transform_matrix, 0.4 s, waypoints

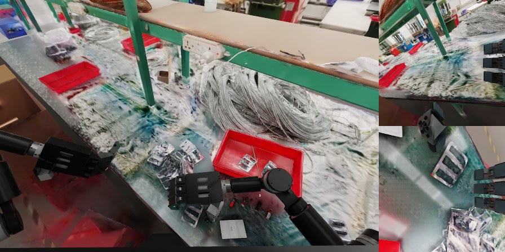R 294 -19 47, 9 -13 -99, -61 -79 4, 92, tips -112 -48 141, -143 -153 137, -118 -173 136, -92 -192 129. L 463 420 197, 89 31 -35, 31 -95 -5, 114, tips -111 41 144, -161 174 130, -136 197 129, -109 215 122. Base. Camera 41 -2 768, 70 1 -72, 0 -100 -1
right matrix: 0.789 -0.608 0.090 0.294 -0.596 -0.793 -0.125 -0.019 0.148 0.045 -0.988 0.047; gripper: 0.092; thumb: -0.112 -0.048 0.141; index: -0.143 -0.153 0.137; middle: -0.118 -0.173 0.136; ring: -0.092 -0.192 0.129
left matrix: 0.344 0.309 0.887 0.463 0.062 -0.950 0.307 0.420 0.937 -0.051 -0.346 0.197; gripper: 0.114; thumb: -0.111 0.041 0.144; index: -0.161 0.174 0.130; middle: -0.136 0.197 0.129; ring: -0.109 0.215 0.122
base: 0.000 0.000 0.000

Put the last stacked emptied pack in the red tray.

right matrix: 0.791 -0.606 0.084 0.294 -0.595 -0.794 -0.122 -0.018 0.141 0.046 -0.989 0.018; gripper: 0.091; thumb: -0.112 -0.047 0.141; index: -0.142 -0.150 0.132; middle: -0.117 -0.172 0.134; ring: -0.093 -0.193 0.128
left matrix: 0.343 0.309 0.887 0.463 0.057 -0.950 0.308 0.420 0.938 -0.055 -0.343 0.197; middle: -0.135 0.196 0.130
base: 0.000 0.000 -0.001
